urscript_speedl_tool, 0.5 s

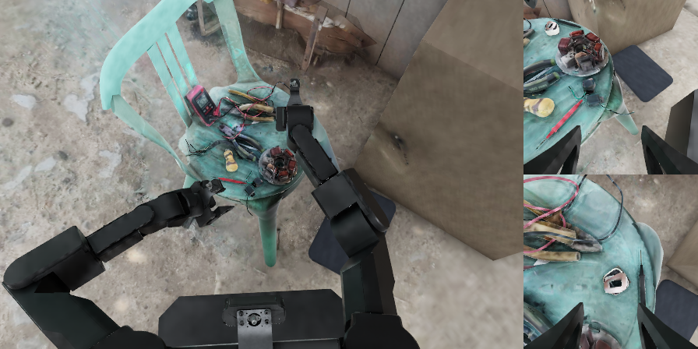R 94 1082 588, -1 90 43, 100 1 1, 46. L -90 1050 334, 71 61 35, 43 1 -90, 52. Camera 1180, 0 93 36, 100 -1 0

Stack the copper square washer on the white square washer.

speedl(in_tool([-0.002, 0.003, 0.003, 0.00, 0.00, 0.00]), a=5) # right
rq_move(136) # right
speedl(in_tool([0.000, 0.000, 0.000, 0.00, 0.00, 0.00]), a=5) # left
rq_move(123) # left
